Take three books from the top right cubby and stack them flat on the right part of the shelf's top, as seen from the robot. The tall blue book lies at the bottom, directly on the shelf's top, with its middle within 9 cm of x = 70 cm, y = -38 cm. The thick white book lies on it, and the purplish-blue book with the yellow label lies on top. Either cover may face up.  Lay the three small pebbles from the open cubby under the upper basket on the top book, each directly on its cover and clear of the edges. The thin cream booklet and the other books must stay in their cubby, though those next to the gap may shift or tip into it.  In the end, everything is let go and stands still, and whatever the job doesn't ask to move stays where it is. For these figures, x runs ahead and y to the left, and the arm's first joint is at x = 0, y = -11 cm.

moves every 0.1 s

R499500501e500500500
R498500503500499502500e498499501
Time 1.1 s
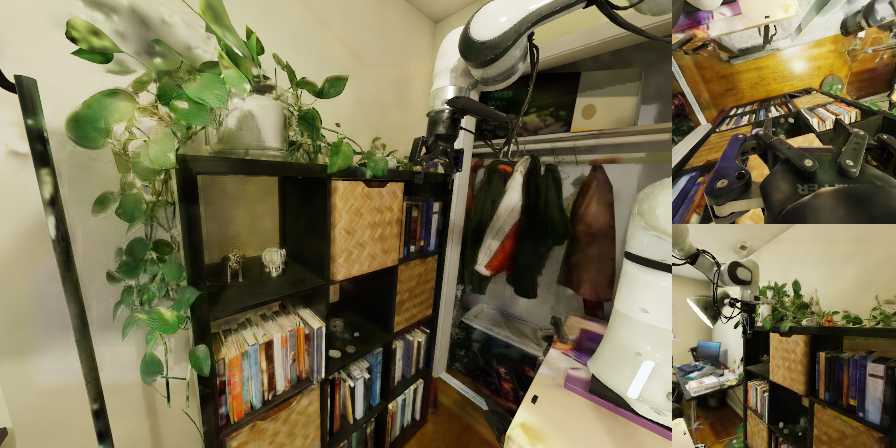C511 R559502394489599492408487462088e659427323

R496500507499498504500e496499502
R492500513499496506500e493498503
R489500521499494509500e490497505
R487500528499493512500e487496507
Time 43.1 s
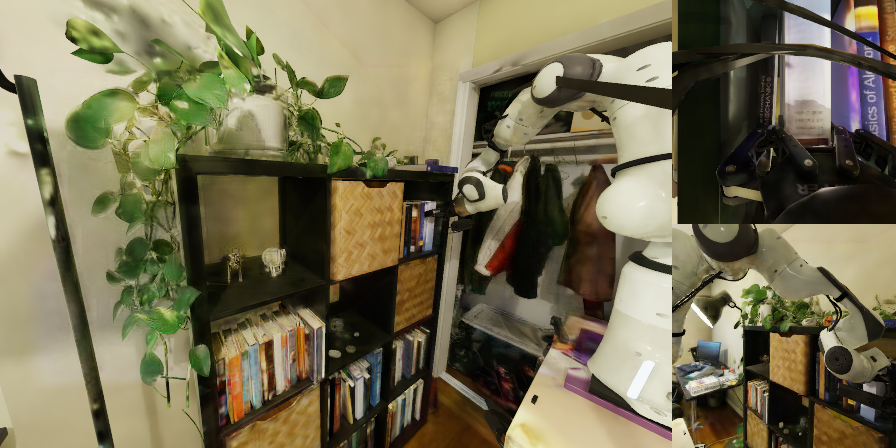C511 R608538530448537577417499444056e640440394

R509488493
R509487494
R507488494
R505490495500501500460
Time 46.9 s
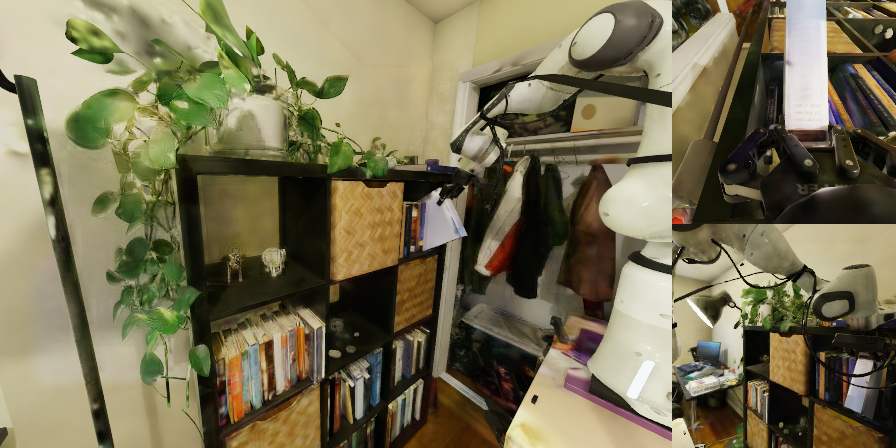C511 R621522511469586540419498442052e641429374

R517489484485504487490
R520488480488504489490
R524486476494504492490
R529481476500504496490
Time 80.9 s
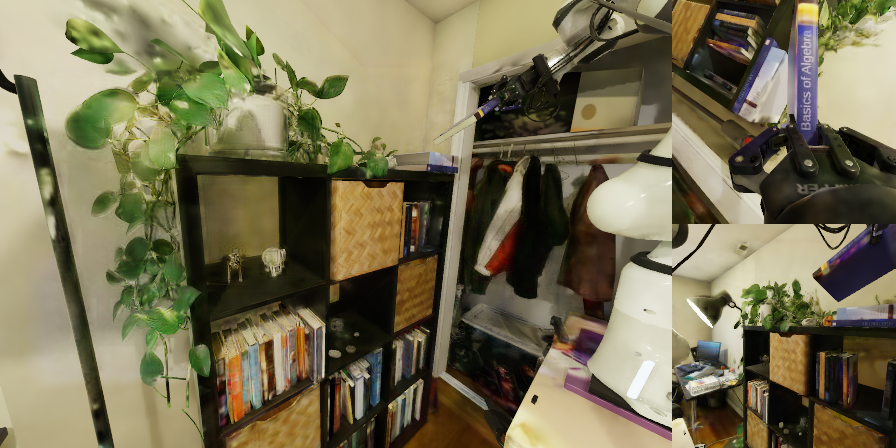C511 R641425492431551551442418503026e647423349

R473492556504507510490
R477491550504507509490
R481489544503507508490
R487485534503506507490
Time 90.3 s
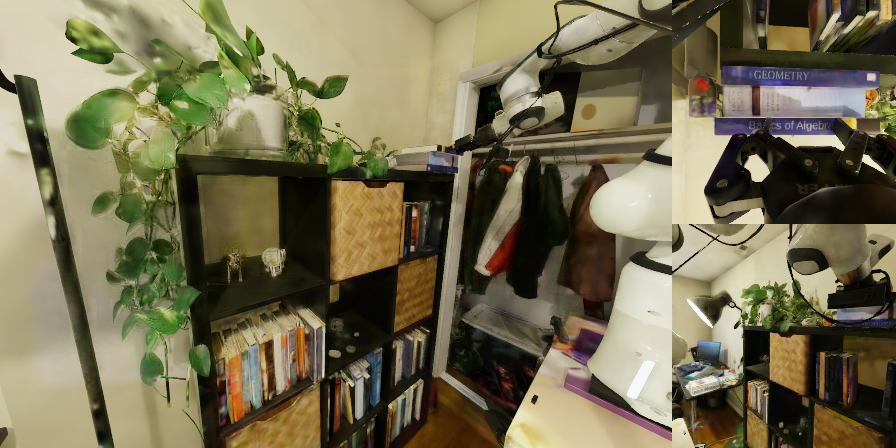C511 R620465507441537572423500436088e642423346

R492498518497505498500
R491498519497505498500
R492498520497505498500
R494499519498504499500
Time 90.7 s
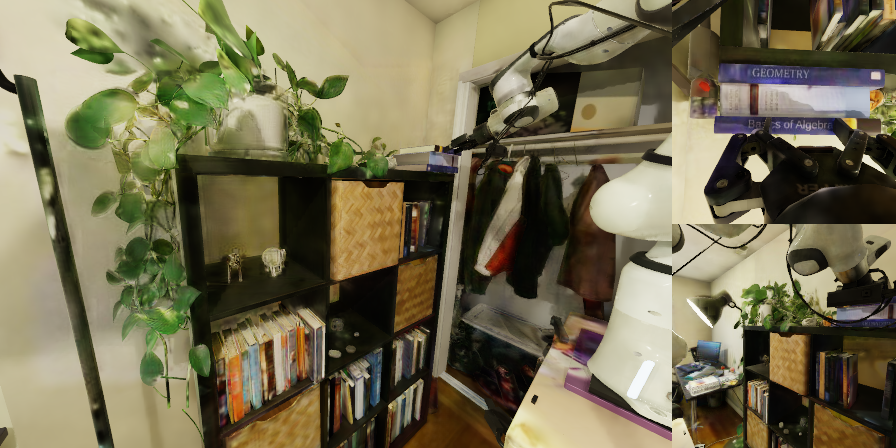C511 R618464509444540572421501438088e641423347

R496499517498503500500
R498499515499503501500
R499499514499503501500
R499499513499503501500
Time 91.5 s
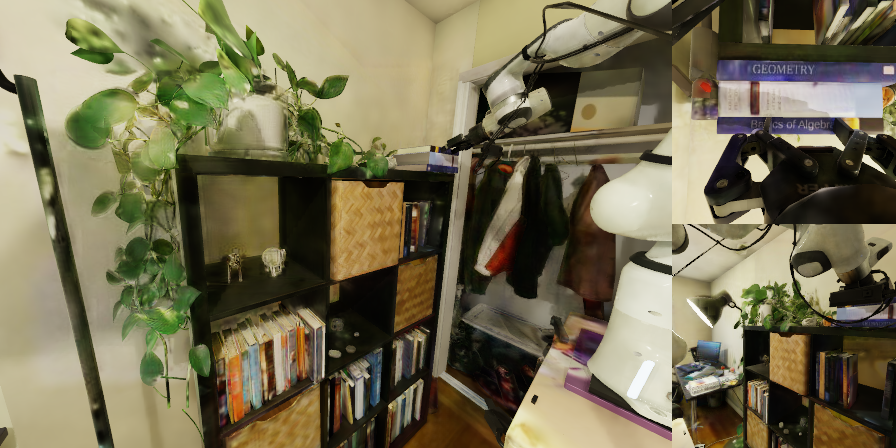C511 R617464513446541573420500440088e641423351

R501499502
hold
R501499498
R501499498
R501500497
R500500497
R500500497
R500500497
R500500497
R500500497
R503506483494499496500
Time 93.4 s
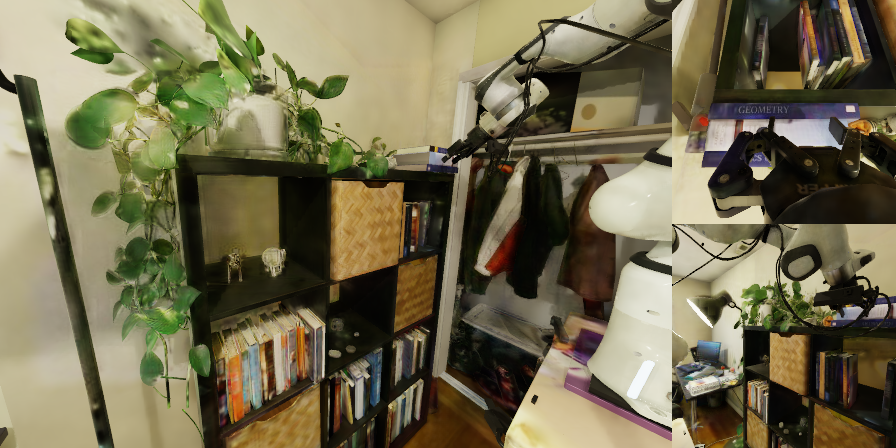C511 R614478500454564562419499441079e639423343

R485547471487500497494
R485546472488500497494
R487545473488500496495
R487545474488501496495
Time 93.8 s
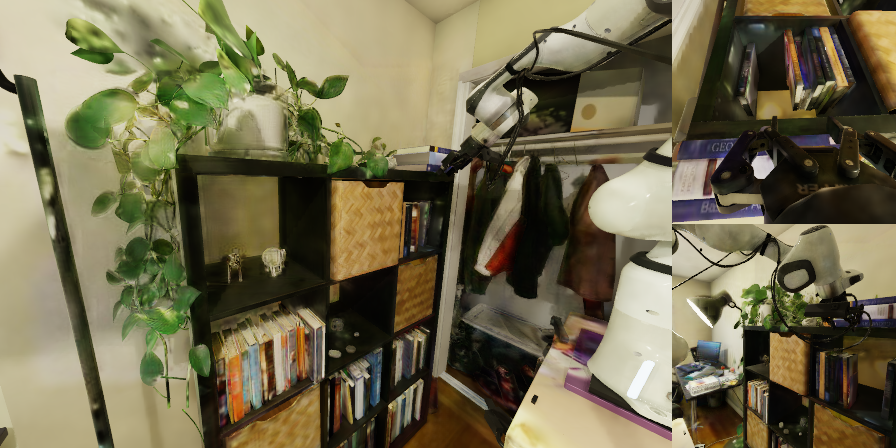C511 R608491493456572554419495441072e638423343

R488545475488501496495
R488544476489502496495
R488545477489502496494
R488546479489502496494
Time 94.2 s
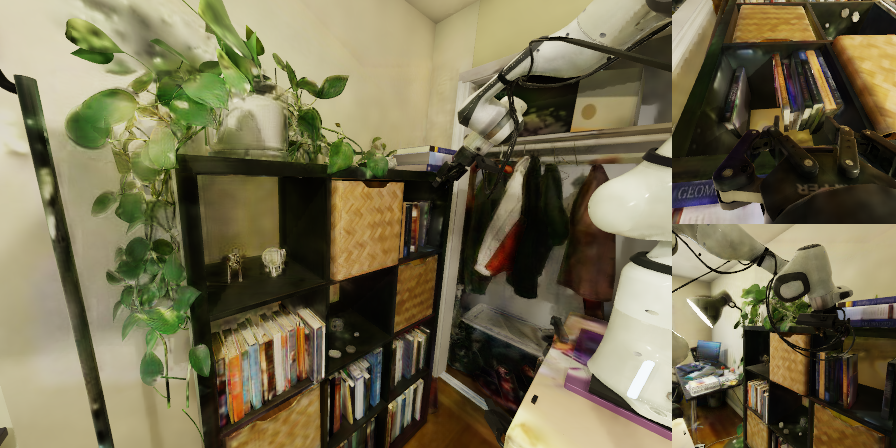C511 R603503486459579545419492442064e636423343

R488546481489502496494
R488547482489502496494
R488547483489502496494
R488546483489502496495
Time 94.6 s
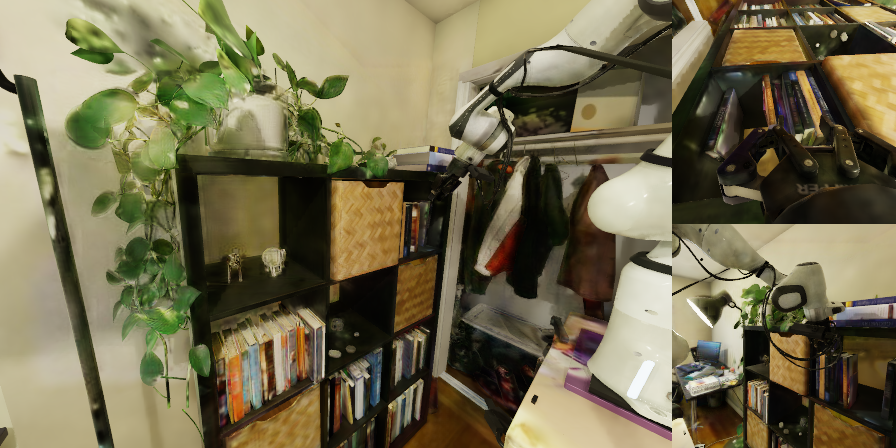C511 R597516481463585536418489443055e635424346

R488546484490502496494
R488547484490502496494
R488547484490502497494
R487547485490503497500
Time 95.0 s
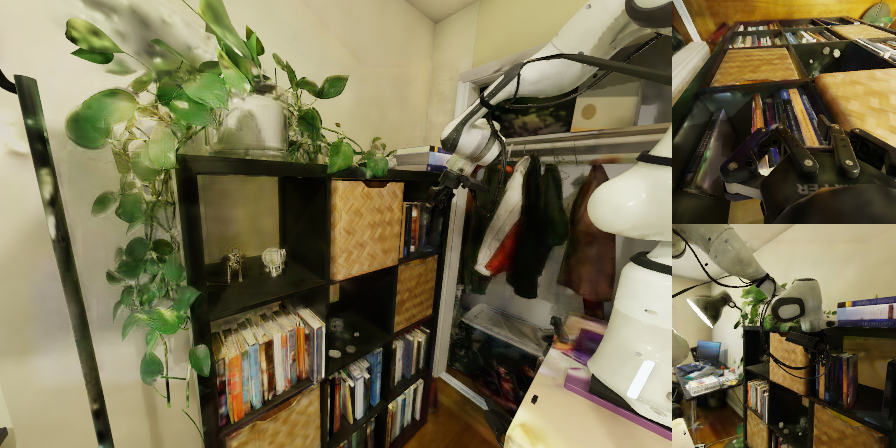C511 R592527476466590529418487445049e635424350

R486547486491504498500
R486546486491504498500
R485547486493505499500
R485547487494506500500
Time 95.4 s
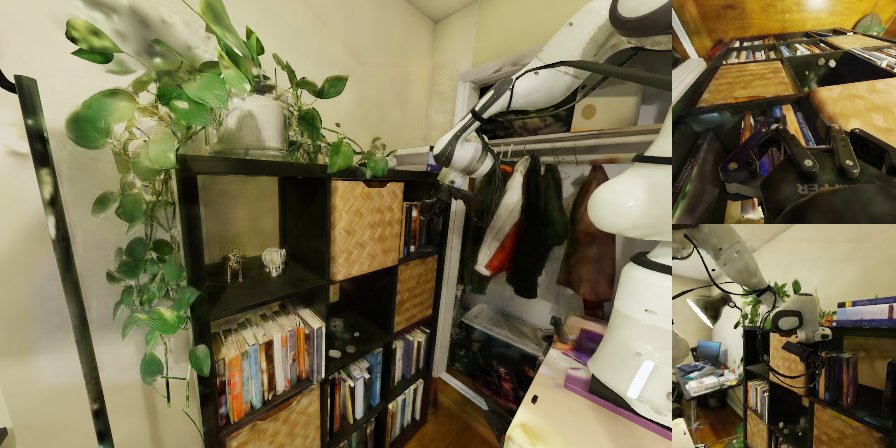C511 R586541471469593522416484449049e635425358

R485547487496507500500
R484548487496508501500
R482548486496508501500
R481547486496507501500
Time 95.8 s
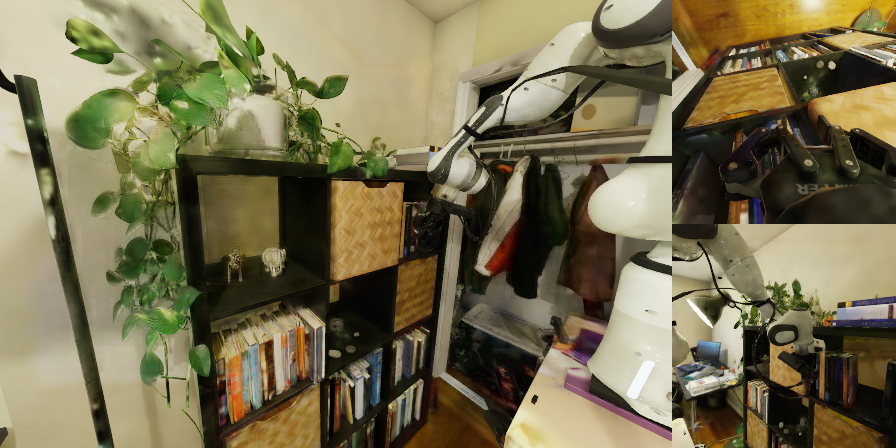C511 R581554467470593521412482455049e635427367

R481548486496507501500
R480548487496507501500
R481548487496508501500
R482549488496508501500
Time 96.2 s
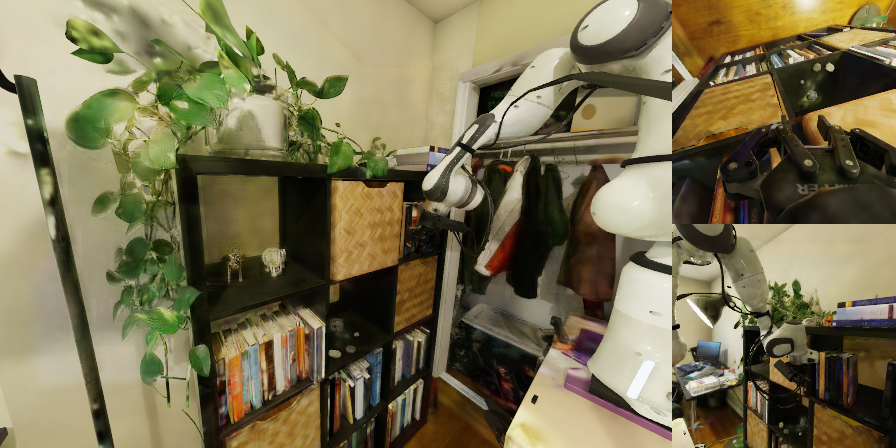C511 R574566463471593520410480461049e634431377

R484550488496508501500
R485549488496508501500
R485550489496508500500
R484550490496508500500
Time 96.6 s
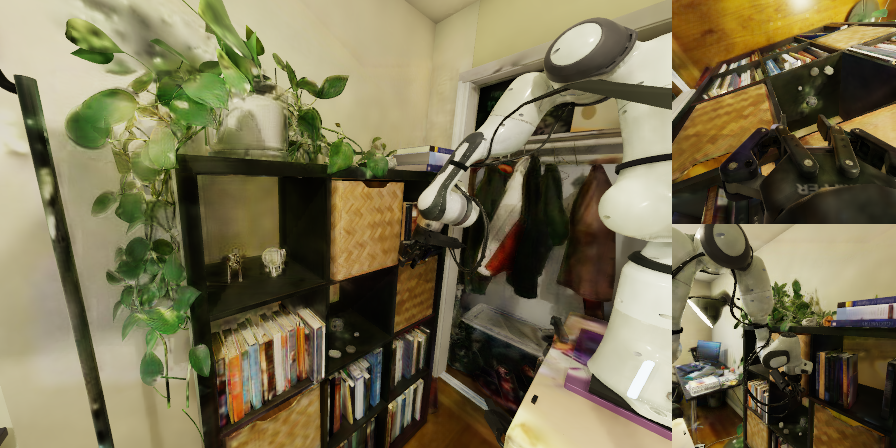C511 R568579458471594519408478468049e630436386

R483549493496508500500
R483550495496508501500
R485551496496509501500
R486552497496509500500
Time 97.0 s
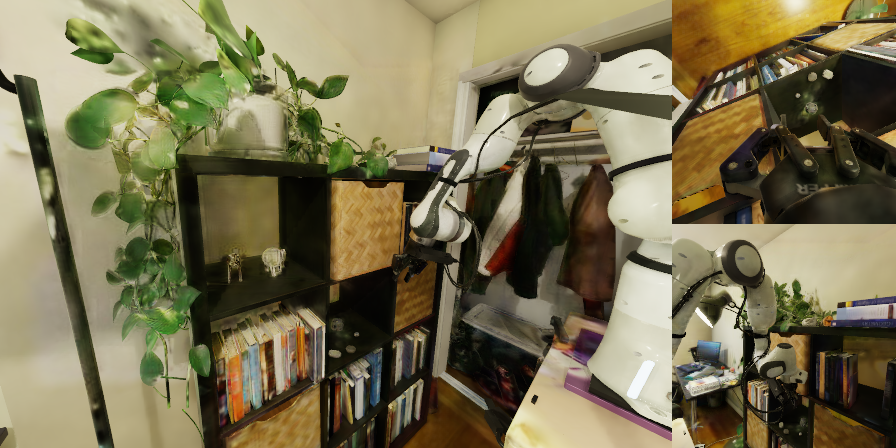C511 R562591455471594518406476474049e623444394

R487554498499507499500
R487554498502504497500
R487554498504502497500
R489555499506501496500
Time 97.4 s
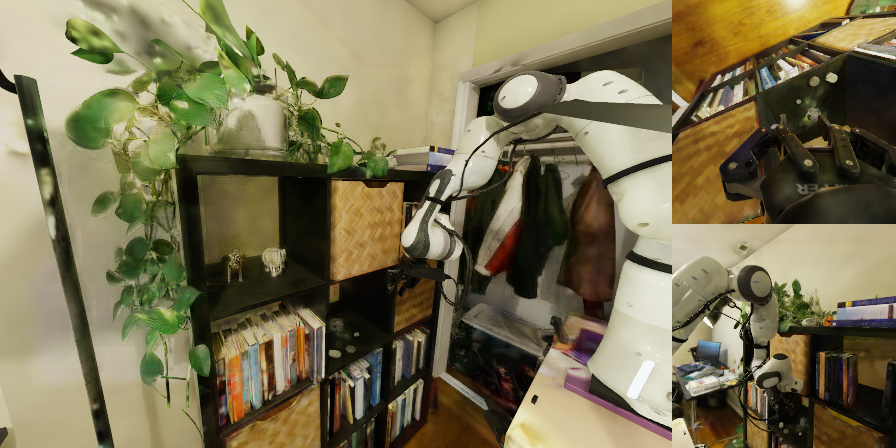C511 R556605453472594521406478475049e613454400

R490556501507500495500
R492557502507500494500
R493557504508499494500
R493557505509498493500
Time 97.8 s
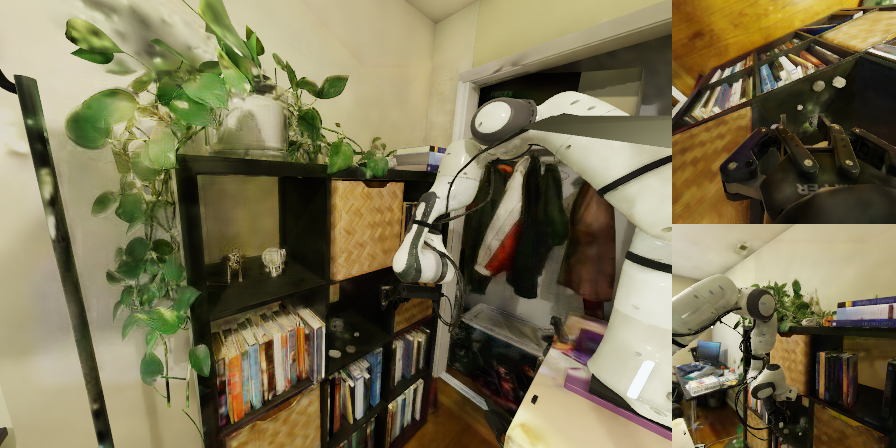C511 R551618451475593527405482473049e602467402

R495557506509498493500e457557498
R493557510510497493500
R491556514510497493500
R490553516510498493500
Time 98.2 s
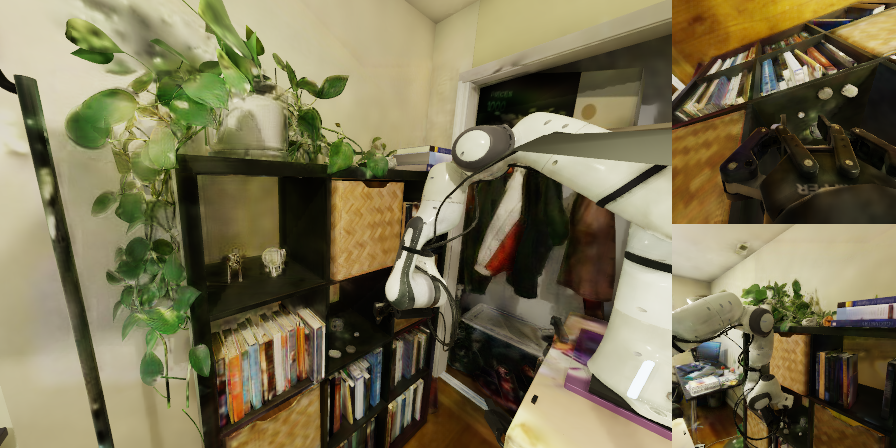C511 R547632451478592534406489468049e591481401

R486549522509497495500
R483546527508495496500
R482543531507493497500
R482539536507492497500
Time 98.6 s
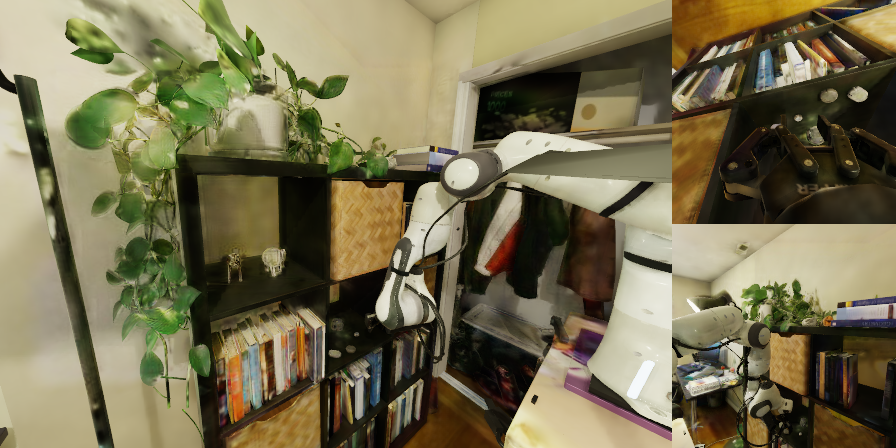C511 R540643456478589539407493463049e584495398

R481536539506491497500
R480534537504490496500
R486528529502492496500
R488525525502493496500
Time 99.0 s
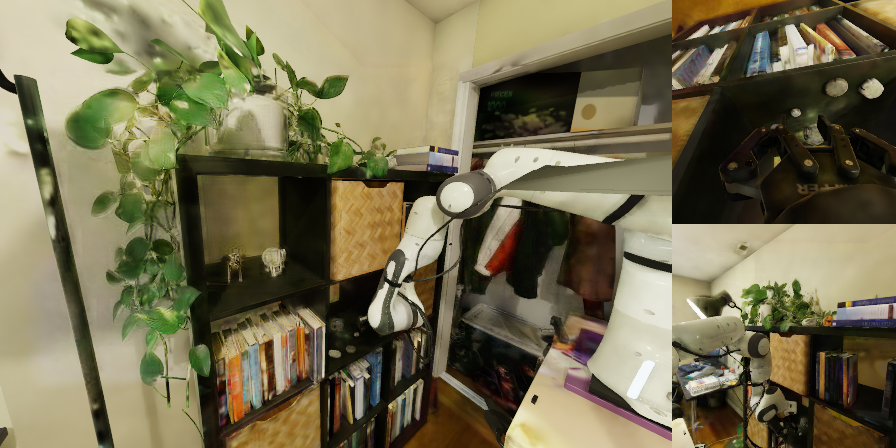C511 R533649465475587542410496456049e583506398

R490522521501493496500
R492521519501494496500
R494520517501494496500
R497518514500495496500
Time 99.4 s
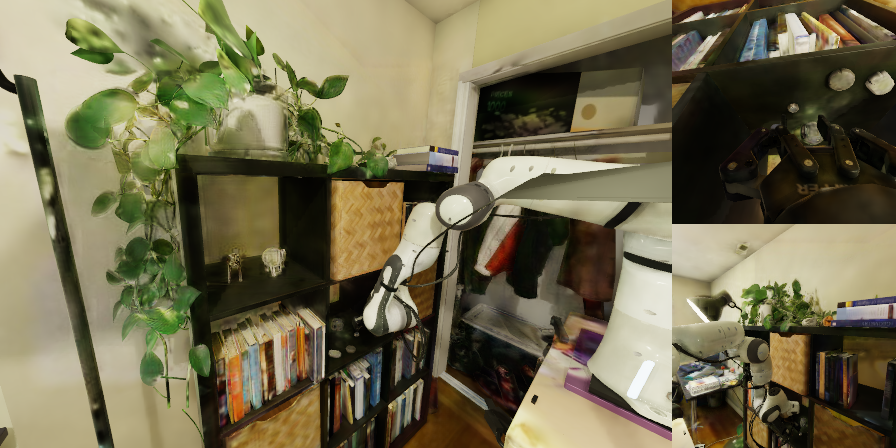C511 R529652470474586543412497453049e582512397

R499517512500495496500
R500516510500496496500
R501515510500496496500
R502515509499496496500
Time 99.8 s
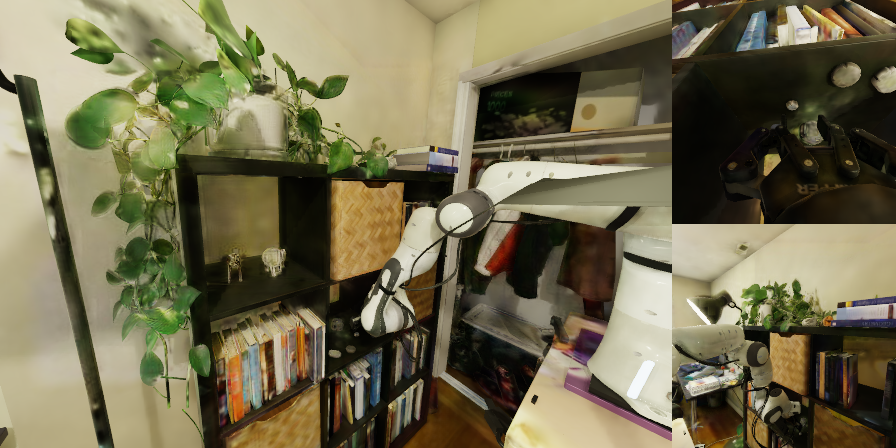C511 R526654473473586544413498451049e583516396

R502515508499496496500
R504514506499496496500
R506512504499497496500
R508512503499498496500
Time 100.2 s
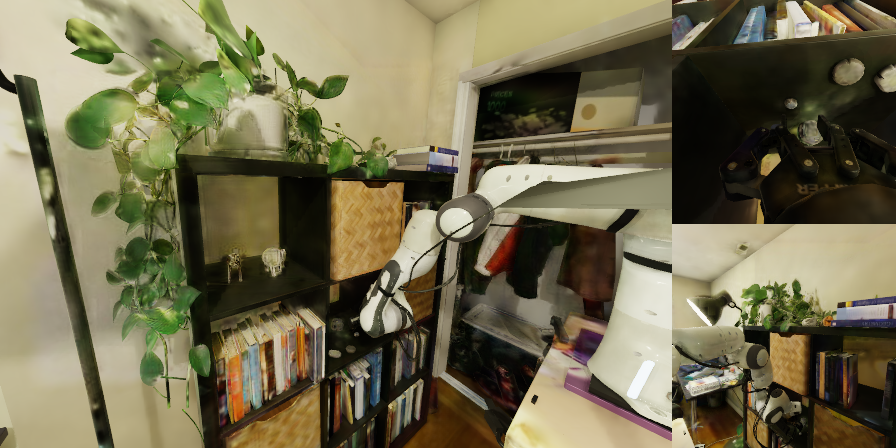C511 R525655474472585544414498449049e583518396

R509511502498498496500
R509510502498498496500
R510510501498498496500
R508508501499499497500
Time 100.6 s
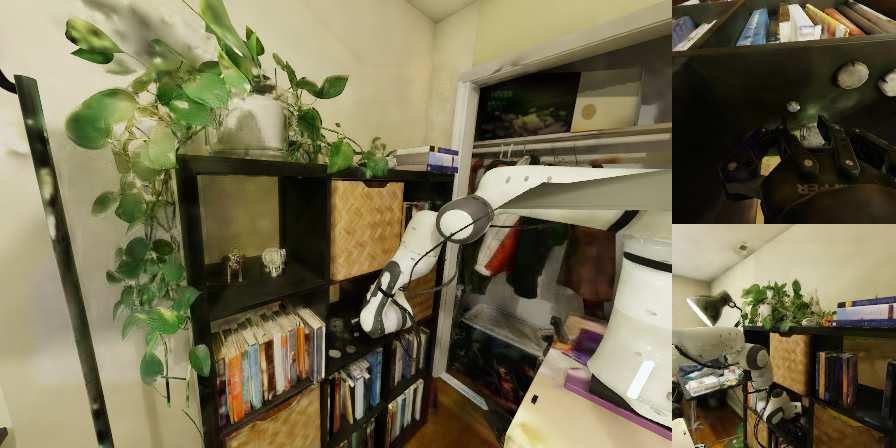C511 R526656474473586543414499448049e583519396

R506505501
R503503500
hold
hold
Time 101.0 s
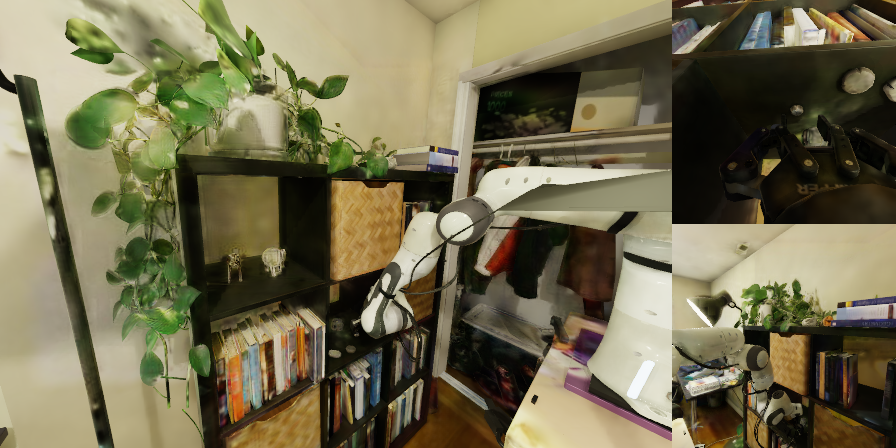C511 R527657475474587543415500448049e583520396

hold
hold
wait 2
R498510505500500500496
R497520510
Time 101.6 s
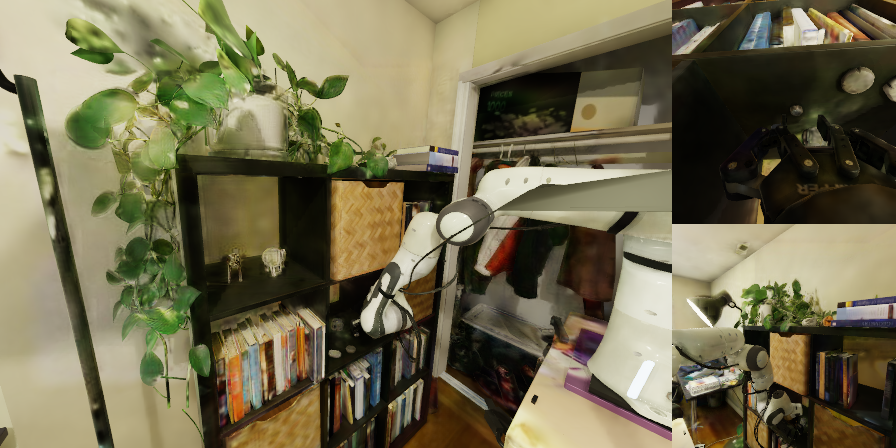C511 R527658475474587543415500448048e583520396

R496527512
R496530512
R495523509
R495515506
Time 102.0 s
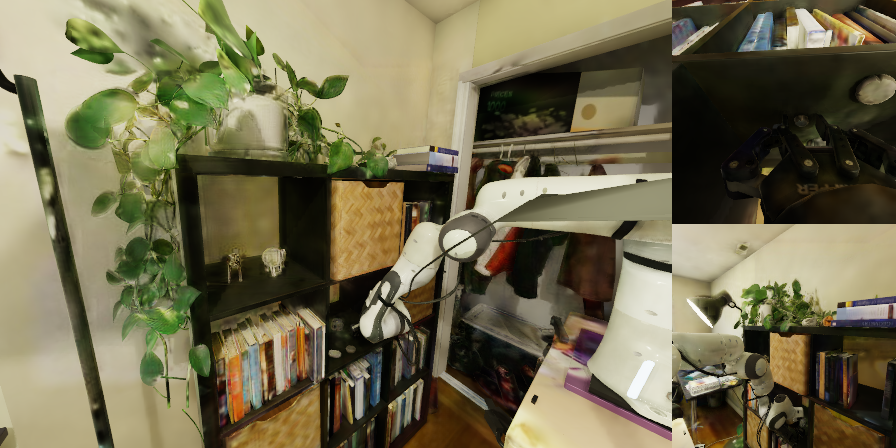C511 R527665477475587542415501447045e585529394

R495507504
R496502504
R499502502500502501460
R501502502500502501460
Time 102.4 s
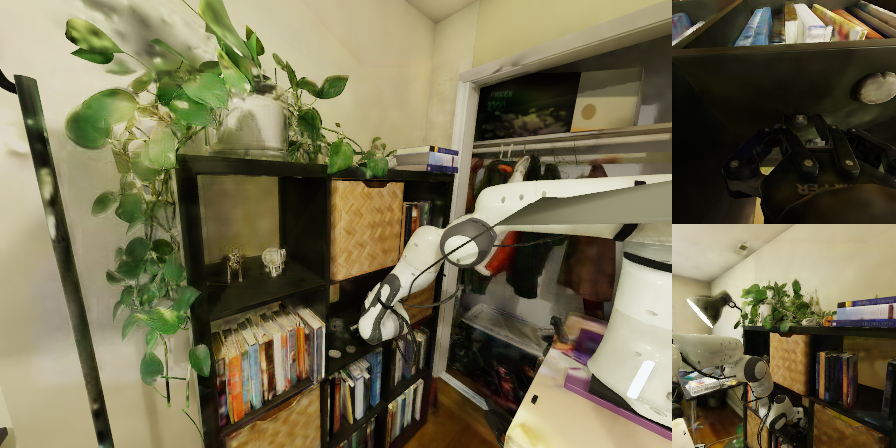C511 R525666478474587542415501447042e585531394

R502503501499502500460
R503503500499501500469
R502504498499501500478
R502504498499500500479
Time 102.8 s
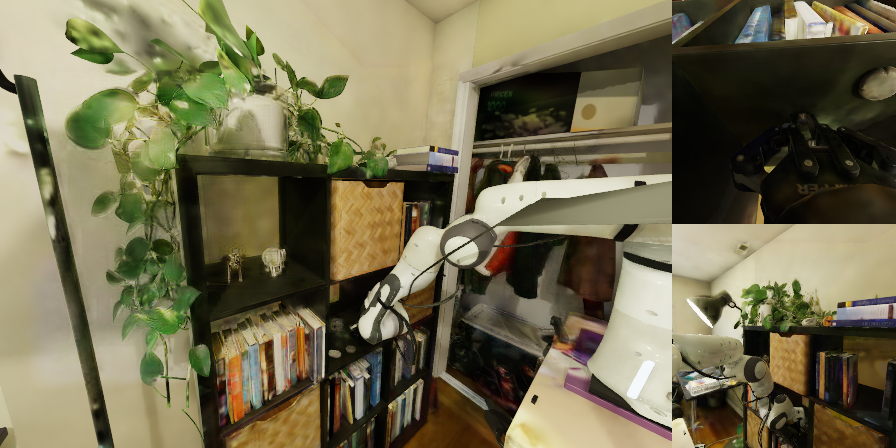C511 R525665479474586543415500448022e585531394

R502504498499500500479
R502504498
R502504498
R502504498
R502504498
R505489493
R507474489
R515466480
R520459473
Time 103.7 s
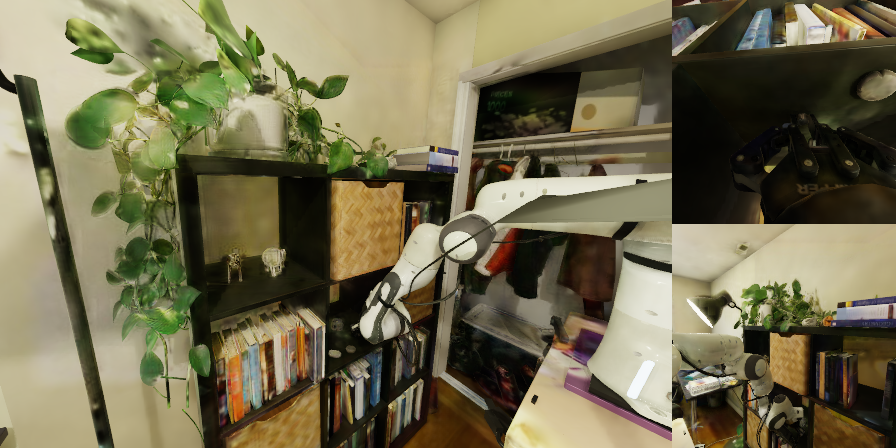C511 R527663477474586543414500450022e585528394

R516463475
R511469480499497499490
R505475485500496499490
R502479489500496500490
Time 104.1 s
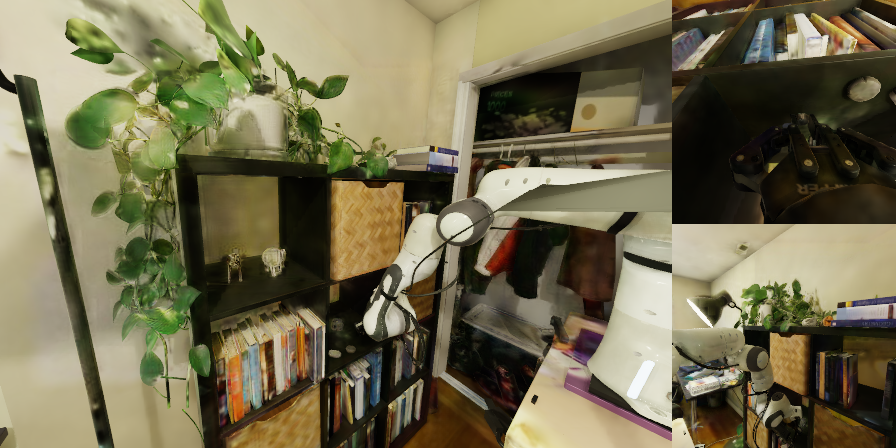C511 R531659473476587543413500451022e584520396

R500481492501496500490
R499482494501496500490
R500485495500497500490
R503491494
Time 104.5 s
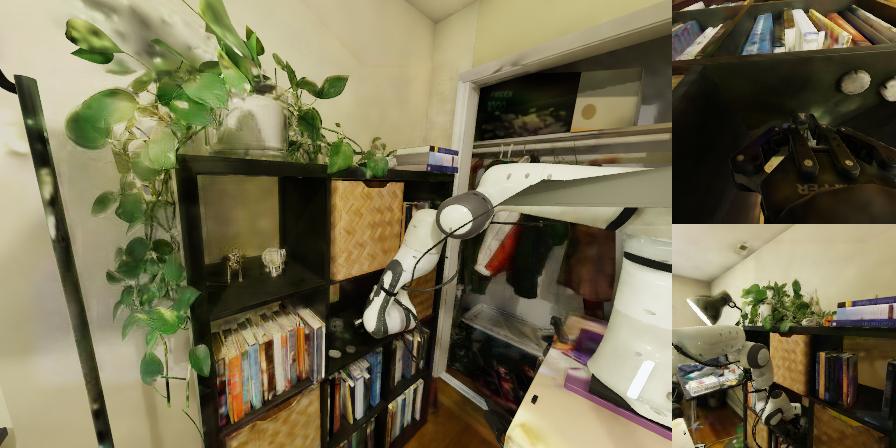C511 R529655473473586543414500448022e584516397

R506498494
R507503495
R506505496
R503505498
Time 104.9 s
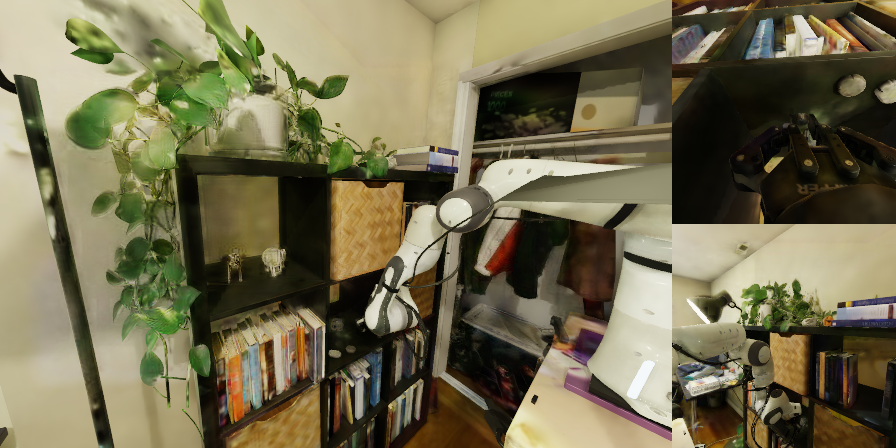C511 R531654471474587542415500448022e584514398

R500503501
R498502502
R497501503
R497501503
R497501503
R497501503
R498501503
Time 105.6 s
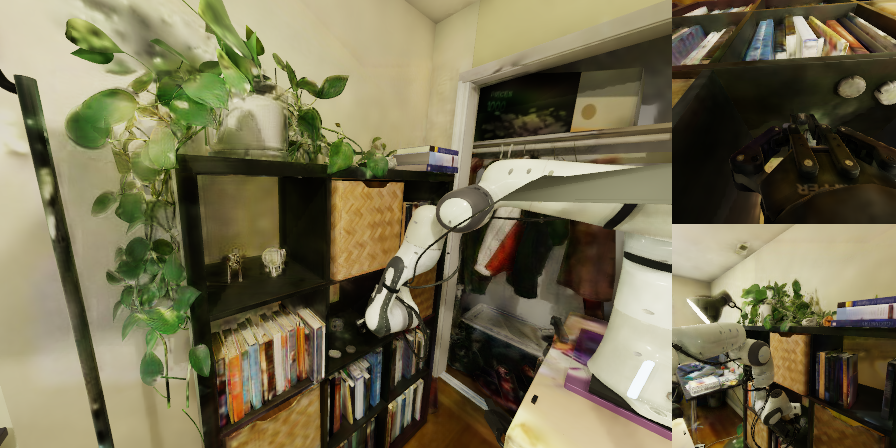C511 R531654471474587542415500448022e584514398

R498502502
R499503501
R500503500
R500503500
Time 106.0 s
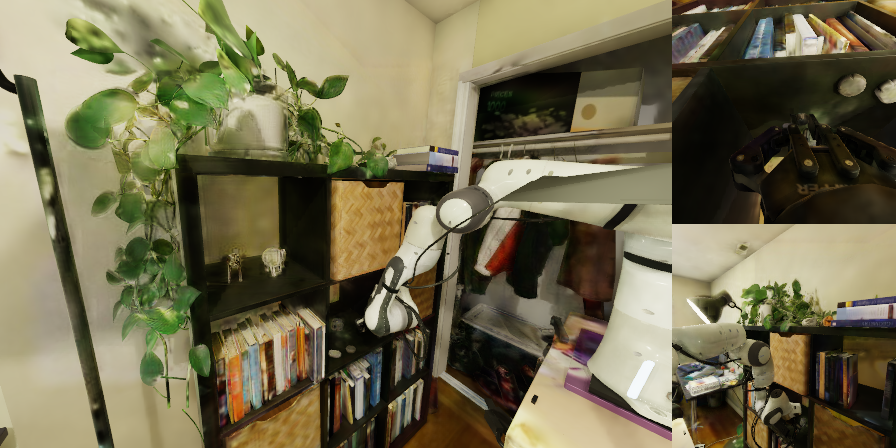C511 R530654472474587542415500448022e584514398

R500502500
hold
hold
hold
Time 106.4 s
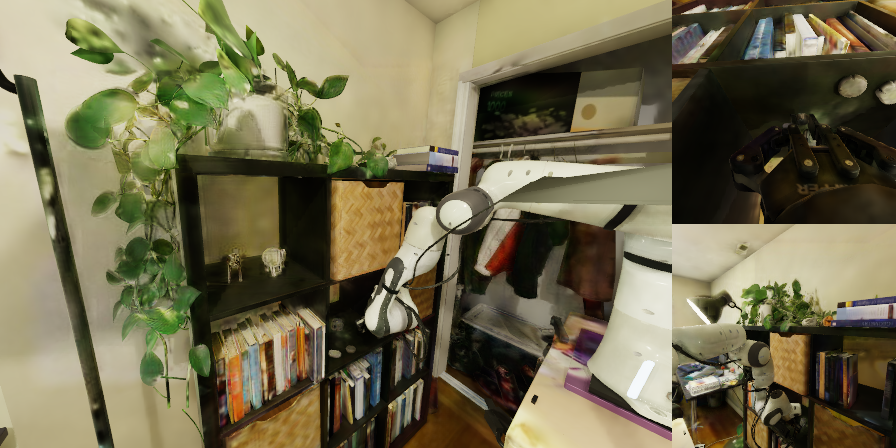C511 R530655472474587542415500448022e584514398

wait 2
R510494489499502498490
R519488479499503497490
R528482469498504496490
R528479470499504496490
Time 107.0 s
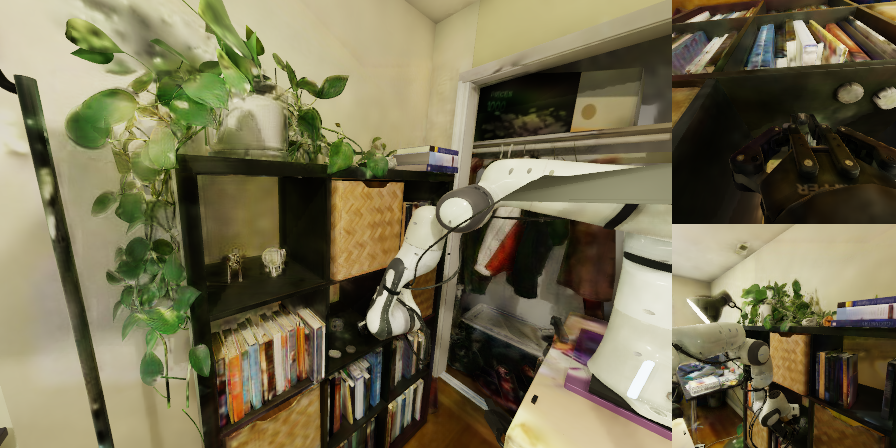C511 R533655468476587543414501449022e583512397

R536467462498505495490
R543457456497506494490
R547443456495506494490
R537450464495504495490
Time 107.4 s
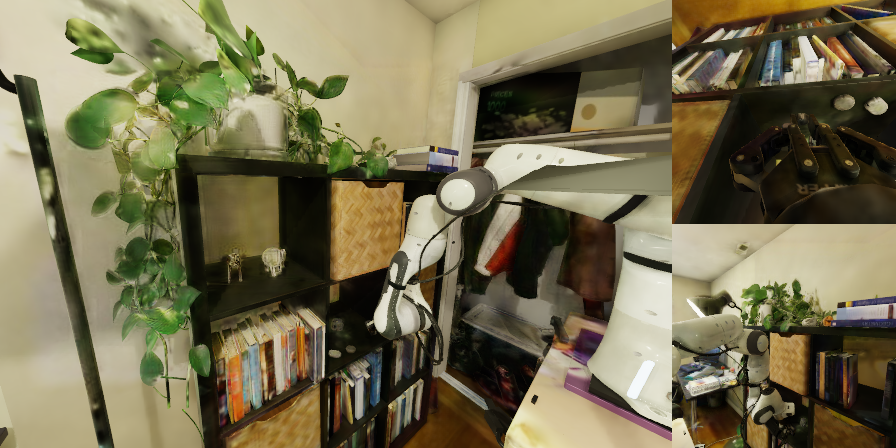C511 R541649461481588543412503453022e581503396

R536443468494503496490
R535434474492502498490
R536425477491502499490
R529438481491501500490
